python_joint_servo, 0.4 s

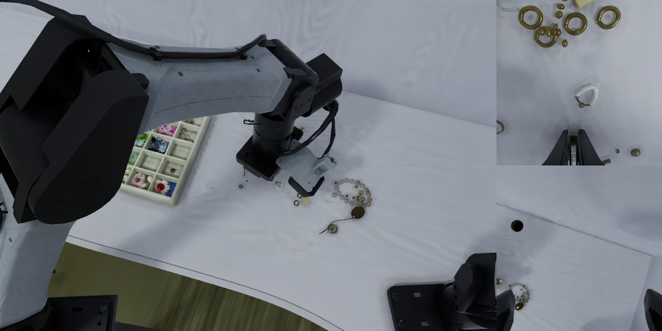R joints -13 78 99 -85 -5 -12, 276 -358 306, 46 -2 -89, 0 -100 2, 98. L joints -55 128 97 -59 0 73, 243 -36 13, 0 0 -100, -79 61 0, 8. Camera -34 27 567, 46 -5 -89, -4 -100 3
right.servo_j([-0.231, 1.356, 1.730, -1.477, -0.091, -0.215])
right.gripper.move(0.098)
left.servo_j([-0.961, 2.228, 1.698, -1.038, 0.001, 1.267])
left.gripper.move(0.008)

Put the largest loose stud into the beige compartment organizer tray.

left.servo_j([-0.937, 2.157, 1.778, -1.206, -0.001, 1.242])
left.gripper.move(0.003)
